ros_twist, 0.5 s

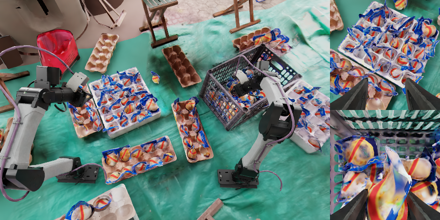R 454 -422 138, 36 27 -90, 56 -83 -2, 44. L 292 333 297, 55 -34 -77, -53 -85 0, 46. Camera -132 -14 966, 47 -1 -88, 3 -100 2

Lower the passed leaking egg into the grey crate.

right_twist: {linear: {x: 0.000, y: 0.006, z: -0.054}, angular: {x: -0.04, y: 0.08, z: -0.06}}
right_gripper: {position: 0.039}
left_twist: {linear: {x: 0.000, y: -0.001, z: 0.001}, angular: {x: 0.01, y: -0.01, z: -0.01}}
left_gripper: {position: 0.047}
